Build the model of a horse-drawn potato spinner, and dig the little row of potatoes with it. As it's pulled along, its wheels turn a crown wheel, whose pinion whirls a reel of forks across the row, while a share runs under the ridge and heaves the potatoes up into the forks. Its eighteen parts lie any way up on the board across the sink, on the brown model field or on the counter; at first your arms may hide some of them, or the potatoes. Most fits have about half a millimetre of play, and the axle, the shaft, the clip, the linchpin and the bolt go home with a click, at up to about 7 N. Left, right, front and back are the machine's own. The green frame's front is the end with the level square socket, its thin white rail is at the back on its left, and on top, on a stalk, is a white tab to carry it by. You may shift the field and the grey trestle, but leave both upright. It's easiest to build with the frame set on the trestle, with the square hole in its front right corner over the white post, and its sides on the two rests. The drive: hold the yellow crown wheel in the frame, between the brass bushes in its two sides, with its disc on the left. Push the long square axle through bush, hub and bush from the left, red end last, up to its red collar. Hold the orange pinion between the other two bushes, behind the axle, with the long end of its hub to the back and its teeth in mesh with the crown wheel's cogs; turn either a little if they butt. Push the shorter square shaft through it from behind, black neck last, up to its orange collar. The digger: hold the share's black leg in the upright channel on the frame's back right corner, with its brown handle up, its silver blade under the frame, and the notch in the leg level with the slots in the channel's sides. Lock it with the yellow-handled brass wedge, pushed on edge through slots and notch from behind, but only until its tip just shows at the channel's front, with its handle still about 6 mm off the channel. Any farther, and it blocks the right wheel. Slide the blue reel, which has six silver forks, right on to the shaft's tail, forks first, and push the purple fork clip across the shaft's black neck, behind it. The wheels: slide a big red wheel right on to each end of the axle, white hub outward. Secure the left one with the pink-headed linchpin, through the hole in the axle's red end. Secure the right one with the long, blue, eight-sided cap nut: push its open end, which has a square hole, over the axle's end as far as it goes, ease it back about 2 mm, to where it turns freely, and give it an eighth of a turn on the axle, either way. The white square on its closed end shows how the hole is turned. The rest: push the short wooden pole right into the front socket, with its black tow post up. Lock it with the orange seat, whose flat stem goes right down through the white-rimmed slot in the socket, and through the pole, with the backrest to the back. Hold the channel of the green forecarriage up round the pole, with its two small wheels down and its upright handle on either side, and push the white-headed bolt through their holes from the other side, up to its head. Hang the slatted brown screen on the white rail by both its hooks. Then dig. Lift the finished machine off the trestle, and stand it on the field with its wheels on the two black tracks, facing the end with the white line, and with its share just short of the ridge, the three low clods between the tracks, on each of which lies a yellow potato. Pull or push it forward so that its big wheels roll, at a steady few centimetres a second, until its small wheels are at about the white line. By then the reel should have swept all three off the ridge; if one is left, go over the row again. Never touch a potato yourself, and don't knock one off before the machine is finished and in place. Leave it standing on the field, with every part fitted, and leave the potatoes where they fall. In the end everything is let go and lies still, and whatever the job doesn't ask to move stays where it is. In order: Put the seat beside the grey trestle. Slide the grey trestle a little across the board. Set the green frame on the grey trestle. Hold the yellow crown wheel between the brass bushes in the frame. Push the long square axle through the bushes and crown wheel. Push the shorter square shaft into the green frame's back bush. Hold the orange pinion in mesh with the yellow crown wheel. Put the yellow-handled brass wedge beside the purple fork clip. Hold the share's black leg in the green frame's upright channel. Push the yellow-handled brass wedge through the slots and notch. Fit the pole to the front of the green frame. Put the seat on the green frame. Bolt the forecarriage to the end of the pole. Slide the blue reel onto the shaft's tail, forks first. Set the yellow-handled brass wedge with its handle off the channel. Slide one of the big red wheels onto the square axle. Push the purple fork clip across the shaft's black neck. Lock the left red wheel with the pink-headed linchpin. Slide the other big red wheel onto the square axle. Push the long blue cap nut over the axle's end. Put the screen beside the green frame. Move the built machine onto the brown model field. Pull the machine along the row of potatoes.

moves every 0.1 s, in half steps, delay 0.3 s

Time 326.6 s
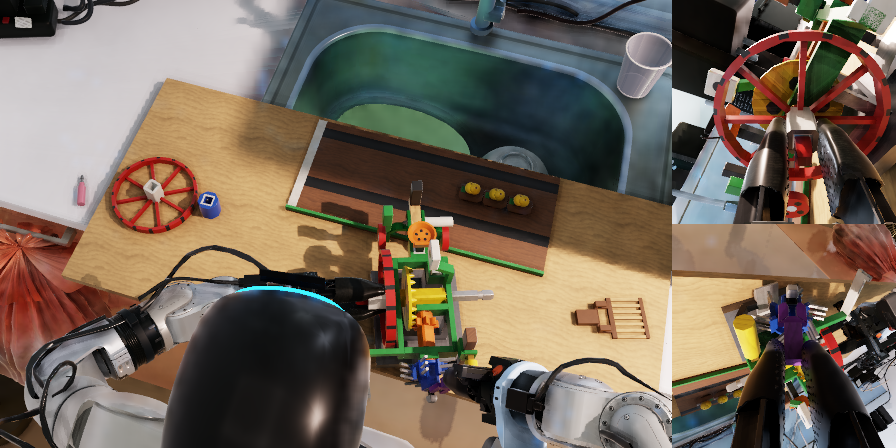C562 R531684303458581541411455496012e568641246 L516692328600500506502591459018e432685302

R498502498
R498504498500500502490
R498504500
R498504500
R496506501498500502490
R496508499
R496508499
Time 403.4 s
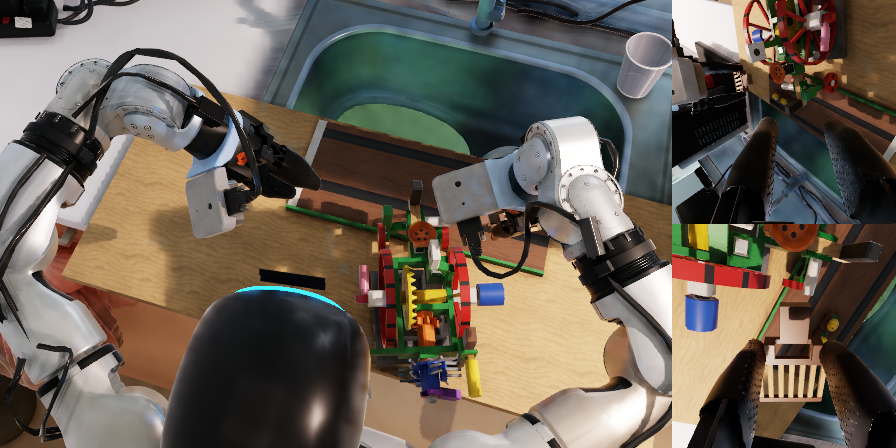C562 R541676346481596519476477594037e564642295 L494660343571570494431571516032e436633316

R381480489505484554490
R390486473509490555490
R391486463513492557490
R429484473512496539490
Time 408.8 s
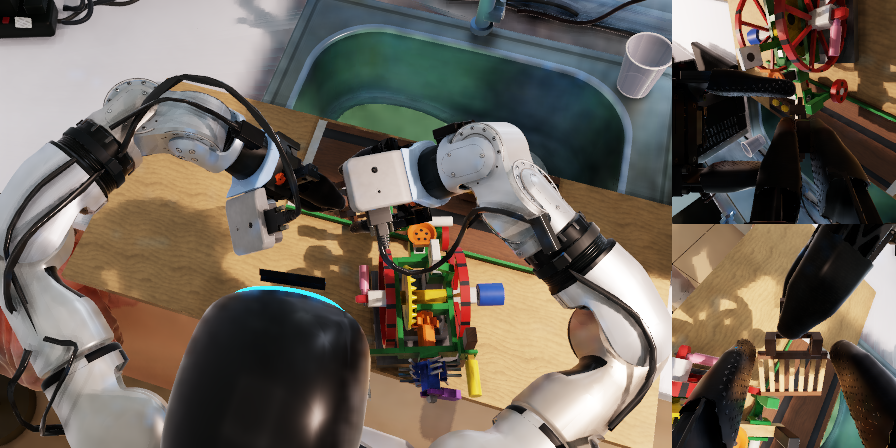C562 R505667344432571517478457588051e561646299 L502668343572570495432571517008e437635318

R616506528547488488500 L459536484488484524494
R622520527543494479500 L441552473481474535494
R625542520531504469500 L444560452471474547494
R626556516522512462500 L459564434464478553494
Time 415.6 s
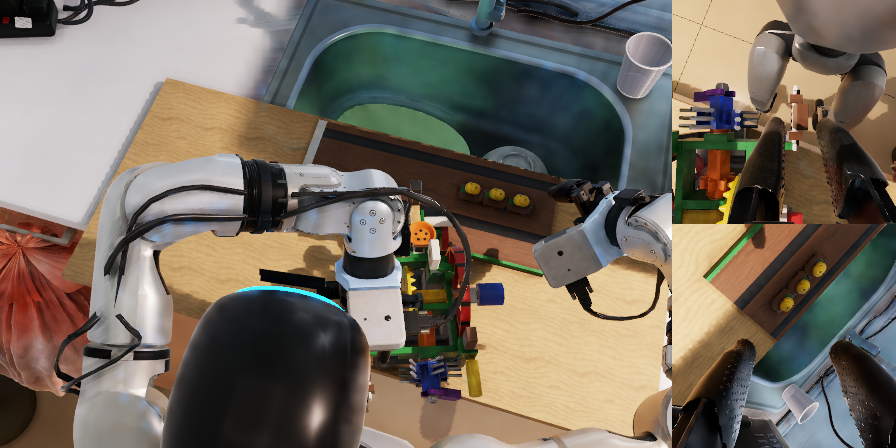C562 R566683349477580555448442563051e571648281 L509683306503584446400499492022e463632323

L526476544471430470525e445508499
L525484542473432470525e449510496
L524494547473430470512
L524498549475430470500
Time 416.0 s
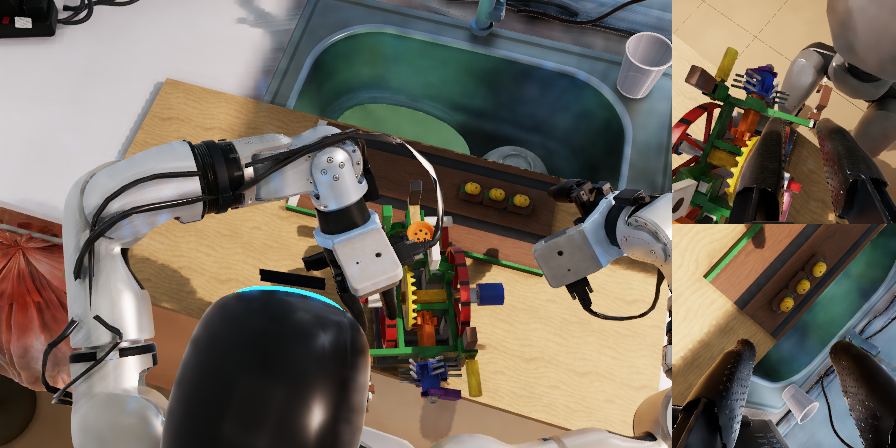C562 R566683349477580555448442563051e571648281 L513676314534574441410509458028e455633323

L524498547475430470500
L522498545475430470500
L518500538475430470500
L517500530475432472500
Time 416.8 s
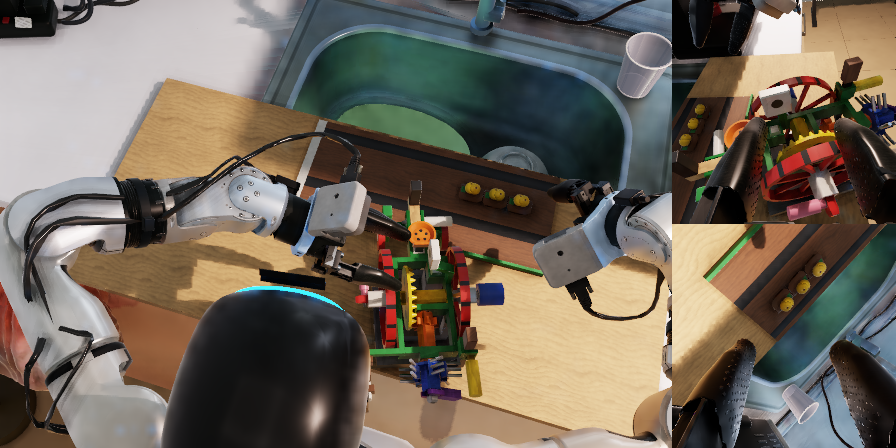C562 R566683349477580555448442563051e571648281 L520675332593535486482507402046e438641320

L504496497
L503496495
L501496496
L501498494
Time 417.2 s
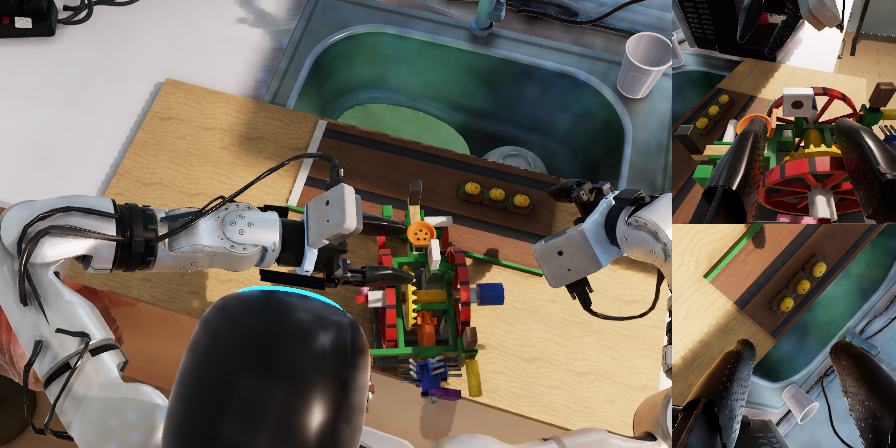C562 R566683349477580555448442563051e571648281 L521675334596527504505499400046e435644319

L501498496
hold
hold
hold
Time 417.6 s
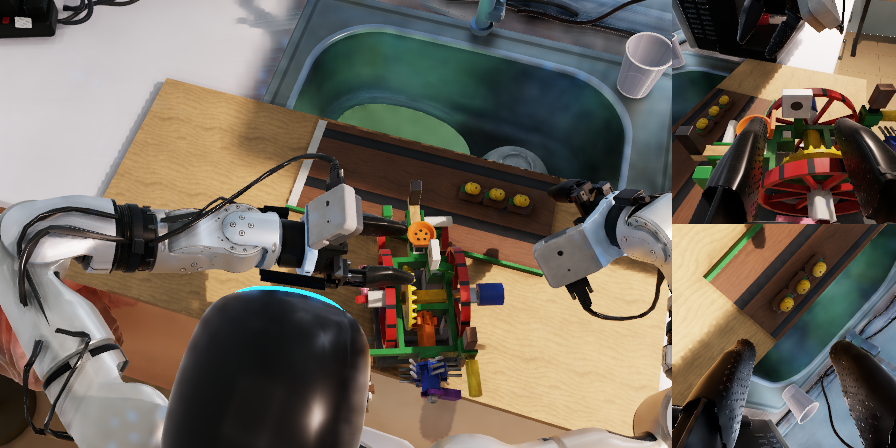C562 R566683349477580555448442563051e571648281 L521675333596526504505499400046e435644319

hold
L506500501500500500493
L512502502500500500494
L523504502
L529504505
L523500506
L519500507
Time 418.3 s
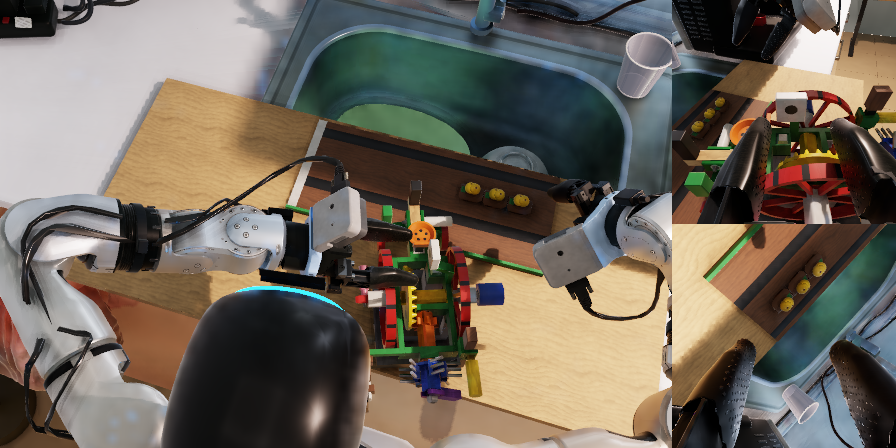C562 R566683349477580555448442563051e571648281 L522675332596526503503499400040e436644320

L519502507
L521502505
L515502506
L513502506
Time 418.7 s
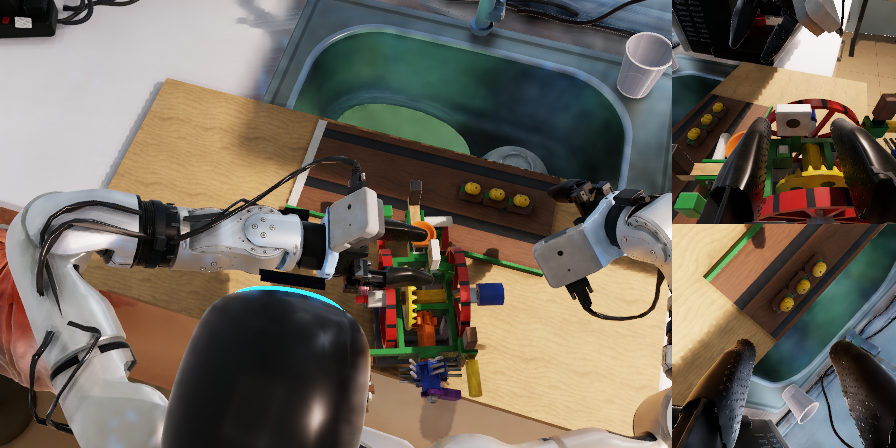C562 R566683349477580555448442563051e571648281 L527676333596526503503500400040e440644322

L515504504
L517504503
L513504504
L507502505498498498460
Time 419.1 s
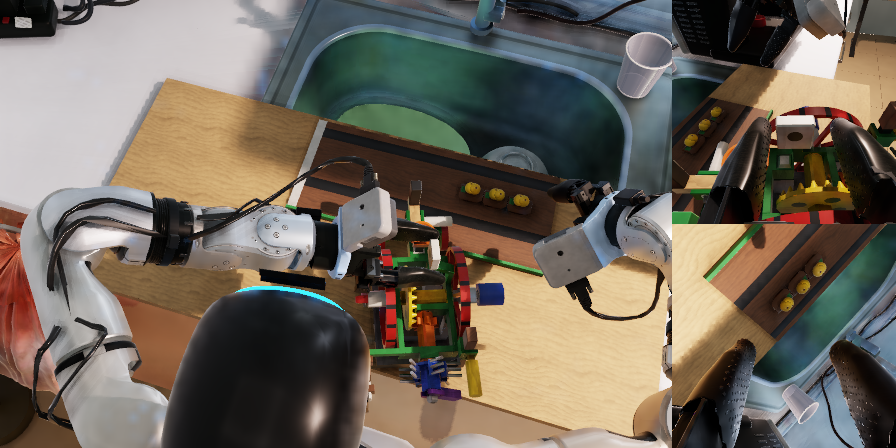C562 R566683349477580555448442563051e571648281 L529676333596526503503500400040e443645323

L503502504498498498460
L502500500498500500476
L504500497498500500478
L504500497498500500478
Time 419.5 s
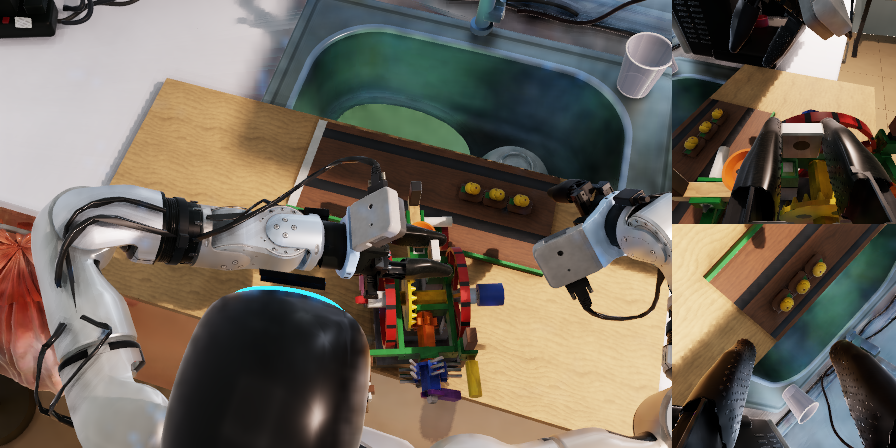C562 R566683349477580555448442563051e571648281 L531676334596526504504500400024e444646324

L502500498498500500478
hold
hold
hold
hold
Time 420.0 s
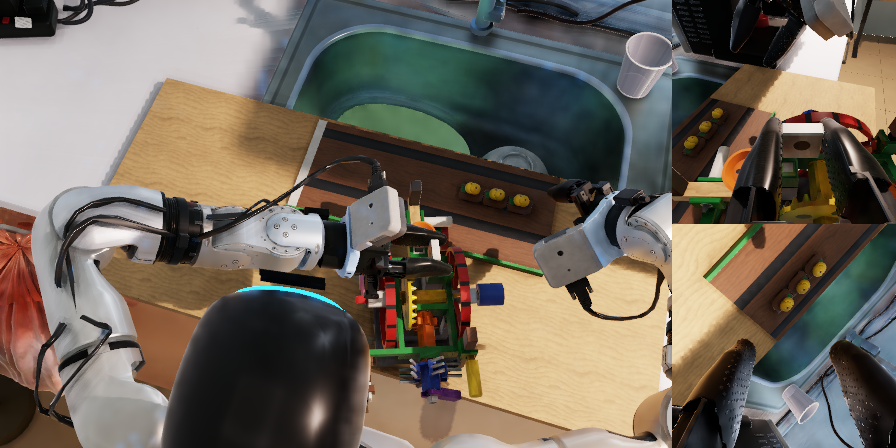C562 R566683349477580555448442563051e571648281 L531676334596526504505499400024e444646324

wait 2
L502498500
L502496500
L502492500
L502488500502500498490
L502482500
L502476500
L502476500
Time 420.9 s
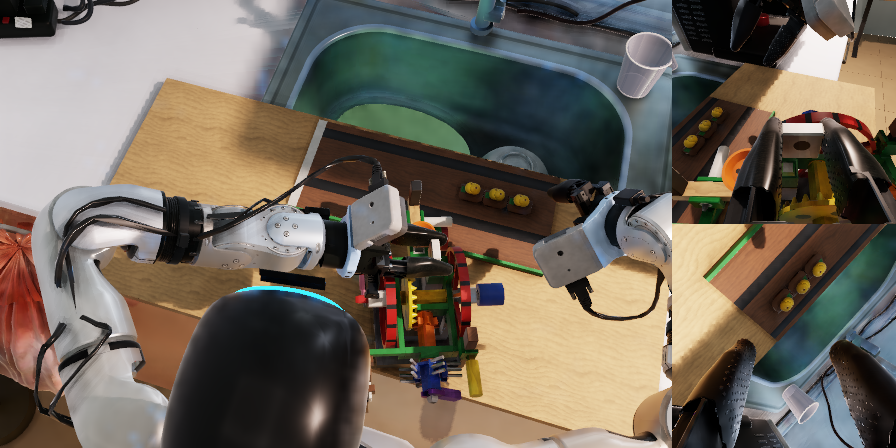C562 R566683349477580555448442563051e571648281 L531676334596527505505499400024e445645324

L502470500501502494490
L502466500503502493490
L502464500503502493490
L502460500505502491490
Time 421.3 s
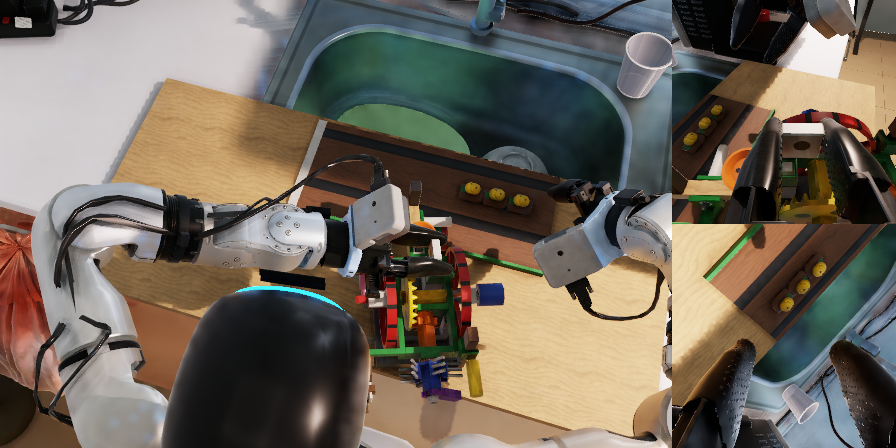C562 R566683349477580555448442563051e571648281 L531676334596529505506498400024e445645324

L504460499505502491490
L504462499505502493490
L504460499505502493490
L502458500505502491490e491496495
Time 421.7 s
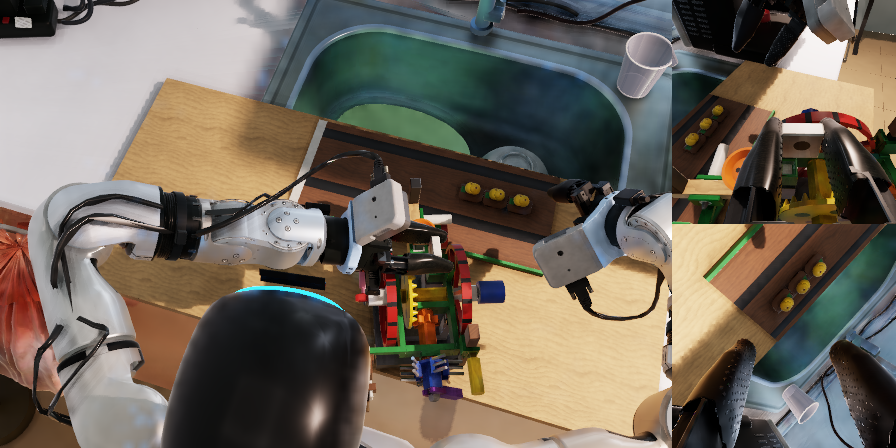C562 R566683349477580555448442563051e571648281 L531675334596529505506497400024e444643324

L502462500505502491490e491502497
L504466499505502491490
L504472499507502493490
L502476502507502493490
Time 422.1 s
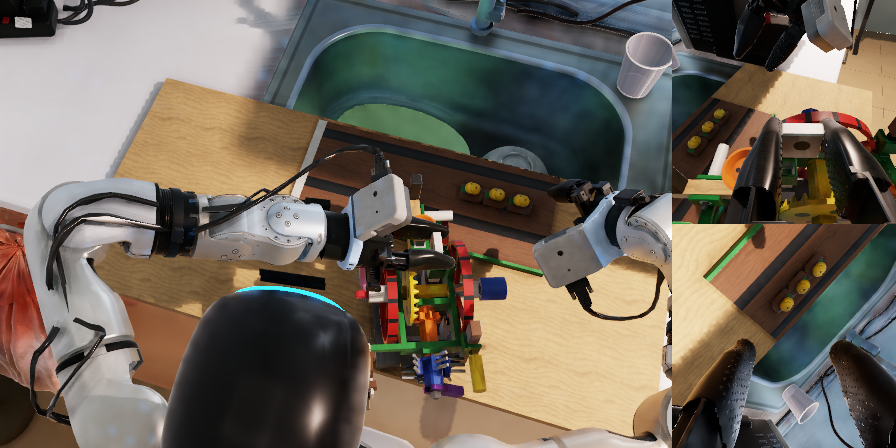C562 R566683349477580555448442563051e571648281 L531672334595529505506497400024e444642323

L502478502507502493490
L502478502505502493490
L503480504505500493490
L503484504503500493490
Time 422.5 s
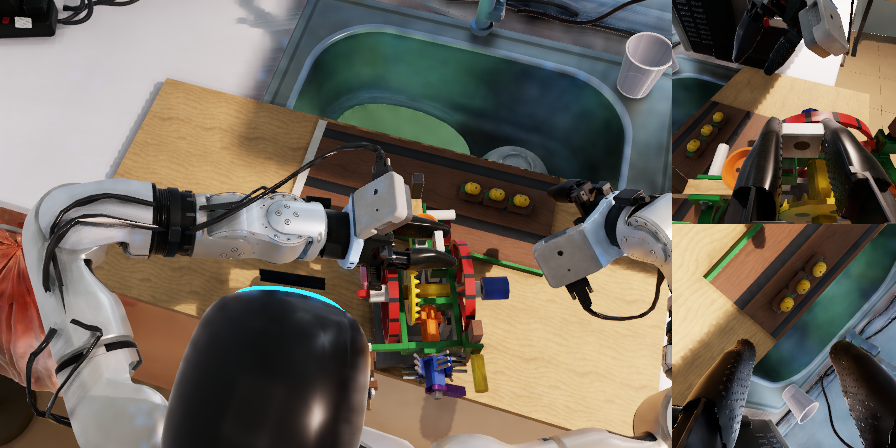C562 R566683349477580555448442563051e571648281 L531671334596529504505497400024e443643323

L501488504
L499494504
L500496502
hold
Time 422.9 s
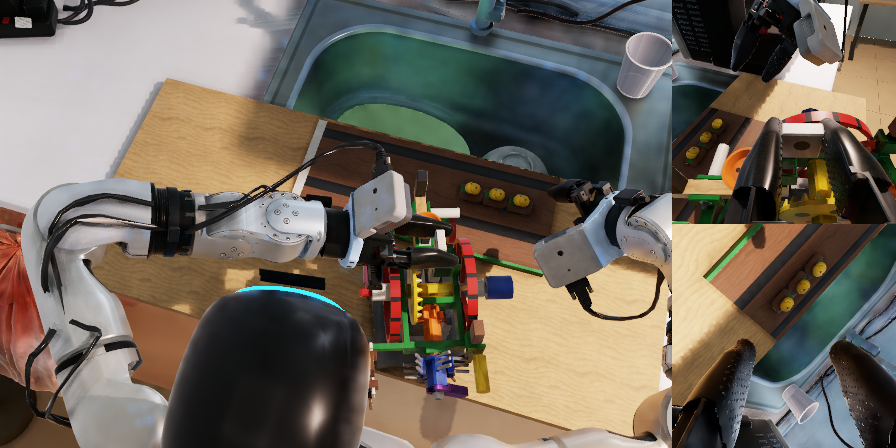C562 R566683349477580555448442563051e571648281 L532669333596526503504497400024e443643323

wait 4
L498492500500500502490
L498486502499500504490
L496470503497500507490
L494460501493500507490
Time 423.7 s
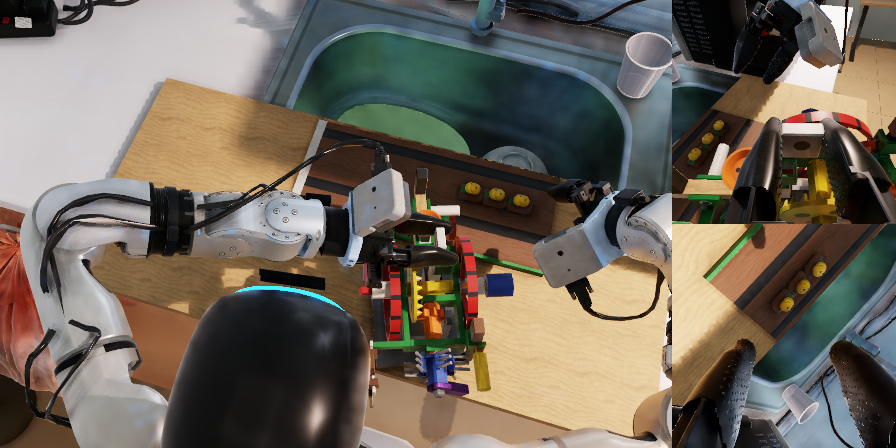C562 R566683349477580555448442563051e571648281 L532669334597526504504498400024e443643323

L489454510495494505490
L486458516495490505490
L477474532495480505490e480500491
L469488548494472503490e477512494
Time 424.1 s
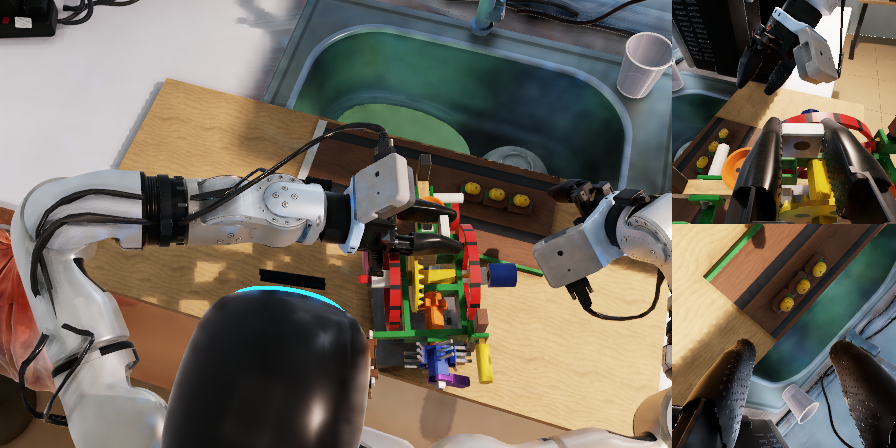C562 R566683349477580555448442563051e571648281 L532661334596527503504499400024e443638322

L461498561496462503490
L460500565498458502490
L457506570496452503490
L455510574496450503490
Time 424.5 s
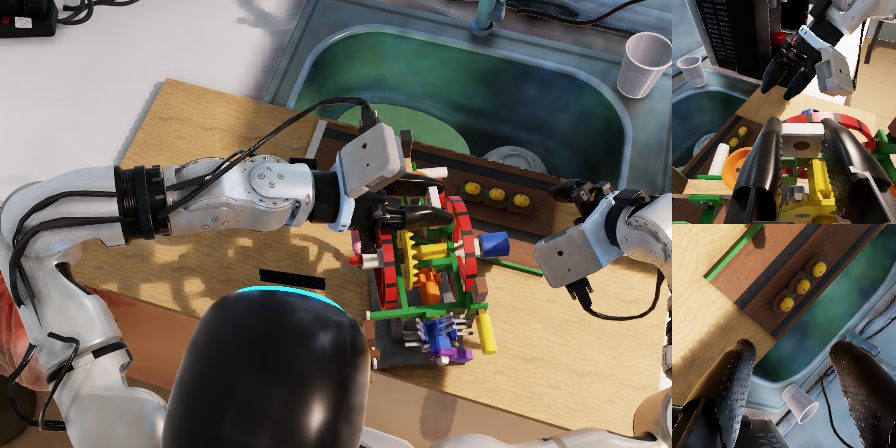C562 R566683349477580555448442563051e571648281 L528656340595528515516498401024e440637320

L452514579496446503490e490520502
L452514579496444503490e495526507
L454510578496442503490
L460500577500442500490
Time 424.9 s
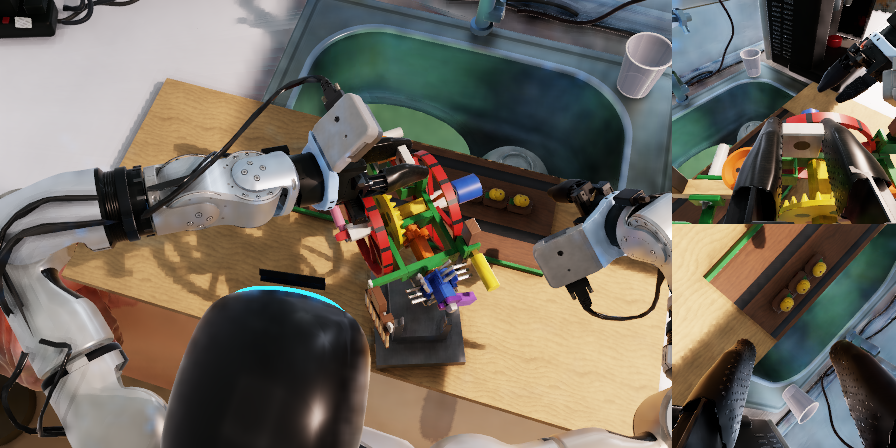C562 R566683349477580555448442563051e571648281 L521655352587528541544498410024e437637319

L464506575500442500490
L464510577498440500490
L466516575500440500490
L467522572500440500490
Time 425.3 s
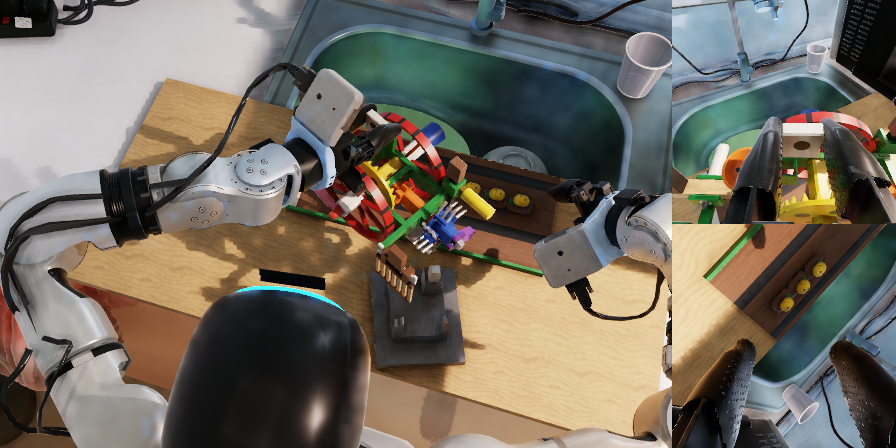C562 R566683349477580555448442563051e571648281 L513657366567530568572498431024e438641321

L470538566502444502490
L470552562503448504490e551558516
L473562547503460504490e538568510
L479554534504472501490
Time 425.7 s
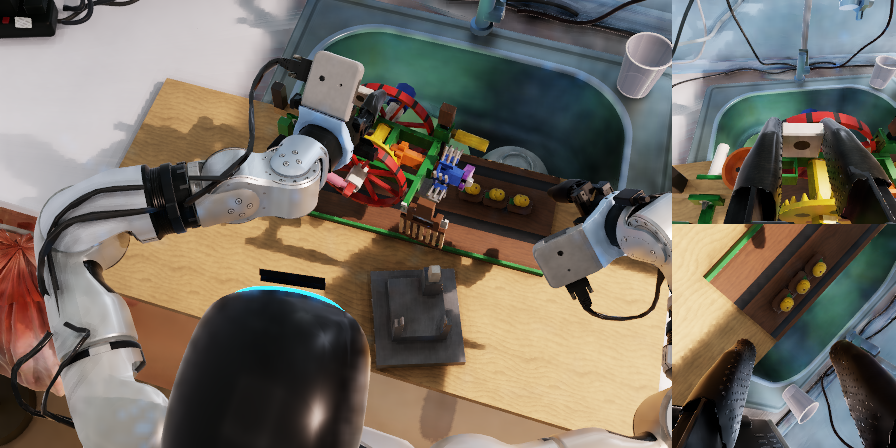C562 R566683349477580555448442563051e571648281 L509661378539530587592496460024e446646324

L485536521508484501490
L492532511506494497490
L500520502
L506508497505504503490e500518498
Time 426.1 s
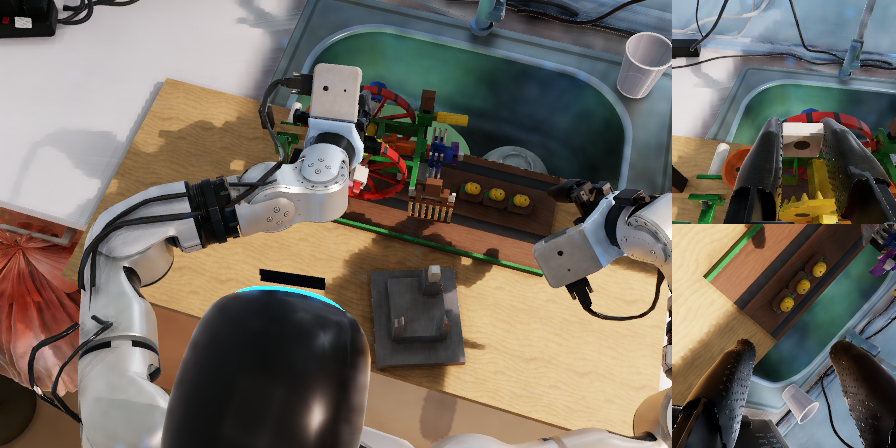C562 R566683349477580555448442563051e571648281 L504673386517532593598494483024e453656326

L508500497505506505490e502512498
L508496497505506505490
L508494497505504507490
L508498497503504506490
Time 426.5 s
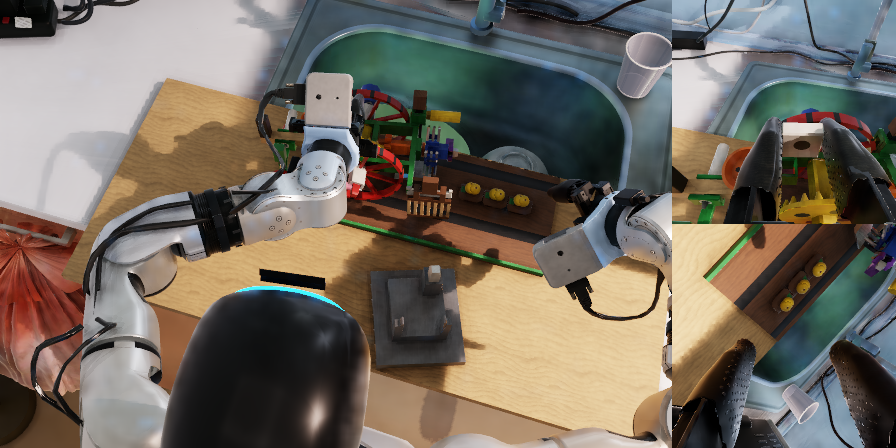C562 R566683349477580555448442563051e571648281 L503677387515531594599491487024e453660326

L506500497503504506490
L506498497
L504498497
hold
